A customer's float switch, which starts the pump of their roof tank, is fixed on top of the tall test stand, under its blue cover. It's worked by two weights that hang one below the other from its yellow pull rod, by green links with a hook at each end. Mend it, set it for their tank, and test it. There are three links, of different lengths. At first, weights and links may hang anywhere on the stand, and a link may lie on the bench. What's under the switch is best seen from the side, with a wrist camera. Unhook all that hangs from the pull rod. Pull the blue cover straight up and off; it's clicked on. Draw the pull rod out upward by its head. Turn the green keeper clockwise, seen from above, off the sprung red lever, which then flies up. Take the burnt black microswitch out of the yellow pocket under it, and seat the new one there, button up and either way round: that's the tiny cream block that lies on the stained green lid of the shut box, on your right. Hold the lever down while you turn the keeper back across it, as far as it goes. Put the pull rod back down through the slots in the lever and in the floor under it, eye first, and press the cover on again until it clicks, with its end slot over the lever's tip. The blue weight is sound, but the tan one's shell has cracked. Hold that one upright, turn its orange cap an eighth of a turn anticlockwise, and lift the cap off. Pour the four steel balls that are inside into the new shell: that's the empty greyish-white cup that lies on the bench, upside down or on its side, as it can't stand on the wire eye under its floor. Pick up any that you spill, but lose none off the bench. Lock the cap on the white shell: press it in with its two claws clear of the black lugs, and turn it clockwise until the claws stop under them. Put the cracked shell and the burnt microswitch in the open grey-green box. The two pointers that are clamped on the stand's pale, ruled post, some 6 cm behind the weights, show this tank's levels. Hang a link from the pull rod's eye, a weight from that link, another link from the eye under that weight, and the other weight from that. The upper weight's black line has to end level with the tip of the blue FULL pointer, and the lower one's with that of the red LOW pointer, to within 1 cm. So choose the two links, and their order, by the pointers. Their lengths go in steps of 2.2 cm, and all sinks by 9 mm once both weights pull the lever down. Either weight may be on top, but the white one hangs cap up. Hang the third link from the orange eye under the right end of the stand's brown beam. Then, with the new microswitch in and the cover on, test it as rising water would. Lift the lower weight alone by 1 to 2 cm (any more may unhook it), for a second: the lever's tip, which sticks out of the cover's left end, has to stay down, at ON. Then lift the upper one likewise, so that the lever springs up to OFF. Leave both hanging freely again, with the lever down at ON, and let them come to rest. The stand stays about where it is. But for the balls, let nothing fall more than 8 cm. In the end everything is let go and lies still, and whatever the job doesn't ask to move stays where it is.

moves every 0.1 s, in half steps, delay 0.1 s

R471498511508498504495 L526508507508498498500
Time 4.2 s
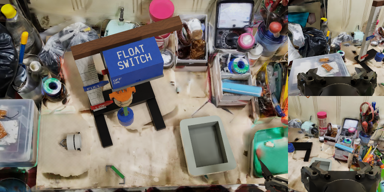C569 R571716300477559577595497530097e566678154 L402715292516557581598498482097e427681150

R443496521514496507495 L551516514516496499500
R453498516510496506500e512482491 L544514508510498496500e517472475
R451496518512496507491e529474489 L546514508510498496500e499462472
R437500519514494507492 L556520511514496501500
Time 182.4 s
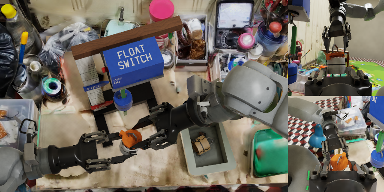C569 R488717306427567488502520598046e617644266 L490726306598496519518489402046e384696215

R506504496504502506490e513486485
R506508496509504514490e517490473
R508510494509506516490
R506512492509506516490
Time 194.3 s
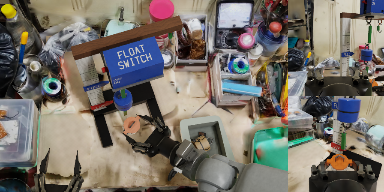C569 R485765331435545561566495575064e603680256 L447730304505512599600499495067e415681152

R452518538500526500490 L504500500
R444510538500518502490
R457502526502510502490e456538498 Le477502511
R477496523502508502490e472524495 Le473502513
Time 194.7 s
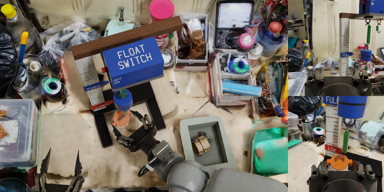C569 R477768337444545569576494565064e594689257 L448730304505512599600499495067e413681153

R491490530500510502490 L504498502
R499480530500510500490
R503474524502506500490
R505474518502504502490
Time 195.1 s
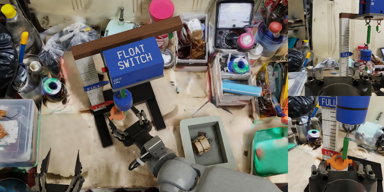C569 R476767342448545573579494560064e591692257 L448730304506512599600499494067e410681155

R507480516502504500490
R507484516500504500490 Le486500507
R505484512 Le486500507
R505484514502504500490
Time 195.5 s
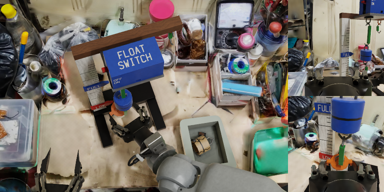C569 R477764344450545574581495558064e591691257 L448730304506512599600499494067e408681155

R505486512e500504494
R504486510
R502488506500502502490
R502494504
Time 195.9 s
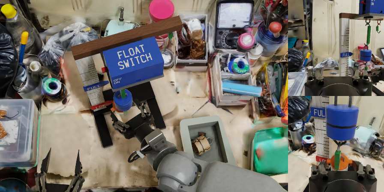C569 R478762346451545575582494557064e592691256 L448730304506512599600499494067e408681156

hold
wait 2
R504500496500504500490 L512518509496510502500
R508500492500508498490 L521534517492520504500
R505502482 L523542521490524506500
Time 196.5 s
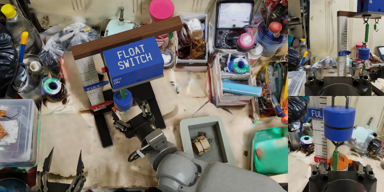C569 R480762345454546576584493554064e592691256 L451733305513515598599499487067e405682158

R501500478 L523544521488524507500
R503504482 L523544523490524508500
R505510486 L523542523490526506500
R503510488488500497490 L523546523488526505500
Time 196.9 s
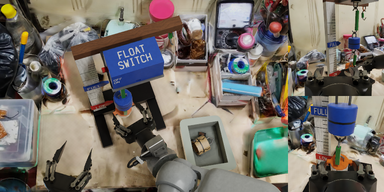C569 R480763342454545577584494554064e592692254 L456742310530524592595501469067e397686167

R505512486476500493490 L525546523490526506500
R502498494476500493490 L527546521490526506500e482522549
R500494498476500495490 L523548519488526505500e486522549
R500498498488500497490e498502498 L519542521490522506500
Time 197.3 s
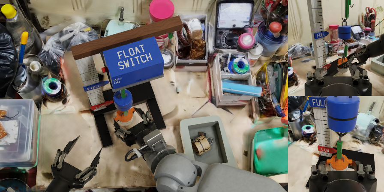C569 R481767338458562566584500554064e593691255 L462751314546533582587501451067e392689177

R502498504e498506490 L515536519492518506500
R500510494 L515532513492516502500
R500506498 L508520506496508502500
R500504500 L504516504496506502500
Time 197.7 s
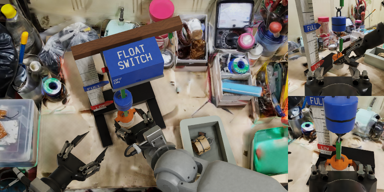C569 R481767339458562566584500554064e593691255 L465756318553538576582501442067e390692185

R500506498 L510518502496508502500
R500508498 L506516508498508502500
R498506496 L506516504496508502500
R498506496 L504514502496506502500
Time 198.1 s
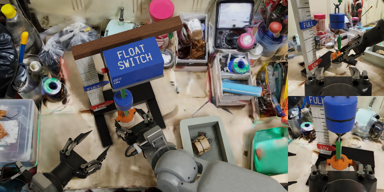C569 R482767339458562566584500554064e593691255 L466759319557540572579500438067e389694189

R498506496 L504510504498506502500
R500506496 L506512502498506502500
R498508494 L504512504498504502500
R498506496 L504510500
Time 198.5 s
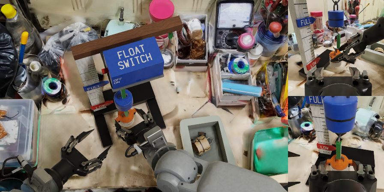C569 R482768339458562566584500554064e593691254 L467761320559541569576500435067e388694192

R498506496 L500506498
R498504496 L500502498
R498504496
R498504496
R498504496
hold
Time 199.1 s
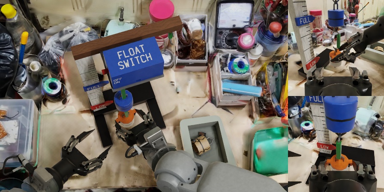C569 R482768338458562566584500554064e593692254 L467761320559542569576500435067e388694192

hold
hold
hold
R500500500500500500521
R500500500500500500521
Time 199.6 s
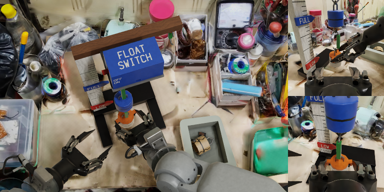C569 R482768338458562566584500554066e593692254 L468761320559542569576500435067e388694192

R500500500500500500518
R500500500500500500506
hold
hold
